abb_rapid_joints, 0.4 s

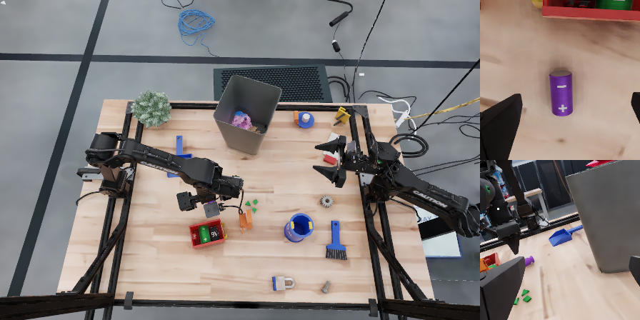R joints -31 7 0 2 -21 13, 73 -226 173, 19 98 -8, 94 -21 -25, 80. L joints -7 104 78 -63 3 64, -56 130 83, -6 4 -100, -32 95 5, 79. Camera -312 22 1031, 40 0 -92, 2 -100 0
T_ROB_R: MoveAbsJ [-30.7,6.5,0.1,1.7,-20.6,13.3], vmax, fine, tool0;
T_ROB_R: g_MoveTo 79.8;
T_ROB_L: MoveAbsJ [-6.8,104.4,78.0,-63.4,3.2,63.8], vmax, fine, tool0;
T_ROB_L: g_MoveTo 78.7;

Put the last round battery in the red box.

T_ROB_L: MoveAbsJ [-5.8,103.6,76.1,-61.7,0.7,64.3], vmax, fine, tool0;
T_ROB_L: g_MoveTo 79.8;
